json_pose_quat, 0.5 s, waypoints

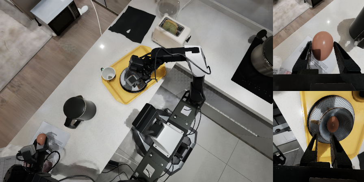R 338 -171 166, 21 20 -96, 94 -32 14, 21. L 549 404 177, 72 -47 -52, -62 -77 -16, 44. Camera 207 29 911, 13 -18 -98, -80 -59 0
{"right": {"position": [0.338, -0.171, 0.166], "rotation": [0.020, -0.798, -0.584, -0.146], "gripper": 0.021}, "left": {"position": [0.549, 0.404, 0.177], "rotation": [0.096, 0.806, -0.328, 0.483], "gripper": 0.044}}

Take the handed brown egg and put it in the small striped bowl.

{"right": {"rotation": [0.020, -0.798, -0.585, -0.146], "gripper": 0.022}, "left": {"position": [0.522, 0.341, 0.237], "rotation": [0.067, 0.725, -0.426, 0.537], "gripper": 0.038}}
